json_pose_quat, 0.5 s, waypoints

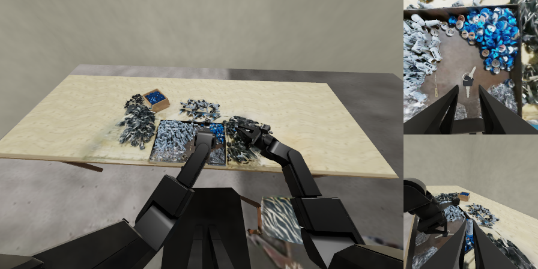R 496 -142 182, 65 76 1, 76 -64 9, 11. L 486 2 54, 34 -5 -94, -14 -99 0, 37. Base. Camera 216 24 614, 50 0 -87, -1 -100 0
{"right": {"position": [0.496, -0.142, 0.182], "rotation": [0.270, -0.625, -0.324, -0.657], "gripper": 0.011}, "left": {"position": [0.486, 0.002, 0.054], "rotation": [0.013, 0.982, -0.070, 0.173], "gripper": 0.037}, "base": [0.000, 0.000, 0.000]}

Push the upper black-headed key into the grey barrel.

{"right": {"rotation": [0.270, -0.624, -0.325, -0.658], "gripper": 0.000}, "left": {"position": [0.484, 0.000, 0.047], "rotation": [0.016, 0.983, -0.071, 0.169], "gripper": 0.038}}
